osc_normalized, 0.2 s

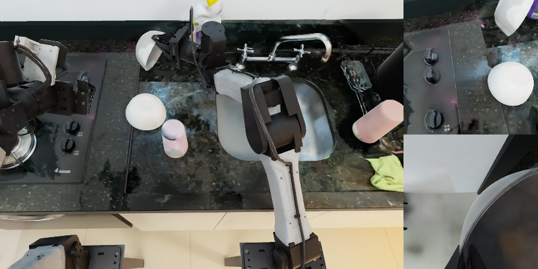R 573 80 336, 45 89 -3, -2 -2 -100, 6. L 346 252 406, 75 -11 -65, -15 -99 -1, 98. Camera -5 -8 870, 45 -6 -89, -2 -100 5

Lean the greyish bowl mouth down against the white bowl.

[0.035, 0.106, -0.073, 0.107, -0.052, 0.015, 1.00, 0.000, 0.000, 0.000, 0.000, 0.000, 0.000, -1.00]
